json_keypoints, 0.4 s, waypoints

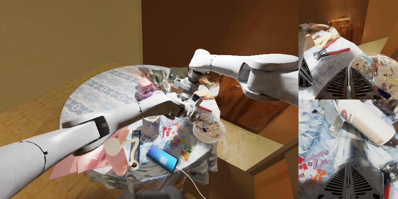R 641 -200 53, 6 9 -99, 82 -57 0, 6. L 553 -286 85, 44 -63 -64, -82 -58 0, 4. Base. Camera 57 24 647, 75 -1 -66, -1 -100 1
{"right": {"points": [633.8, -210.4, 171.9, 630.6, -192.7, 52.5, 651.9, -207.5, 52.6]}, "left": {"points": [499.9, -210.6, 162.5, 543.1, -292.6, 85.4, 562.9, -278.7, 85.5]}, "base": [0.0, 0.0, 0.000]}

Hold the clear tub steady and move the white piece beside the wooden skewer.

{"right": {"points": [629.0, -202.1, 156.8, 626.9, -185.5, 37.4, 645.4, -198.4, 37.4]}, "left": {"points": [499.6, -210.8, 162.5, 544.2, -291.9, 85.4, 561.7, -279.6, 85.5]}, "base": [0.0, 0.0, 0.001]}
